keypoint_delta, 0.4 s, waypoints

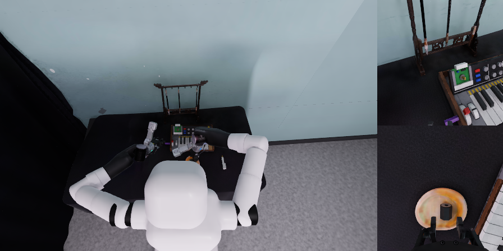R 14 1190 556, -17 99 -3, -29 -2 96, 36. L -204 1125 662, 26 64 72, 94 0 -33, 25. Camera 1257, -1 82 57, 100 1 0

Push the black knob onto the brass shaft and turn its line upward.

R495539501501501496498501504 L501499500504501498495500501
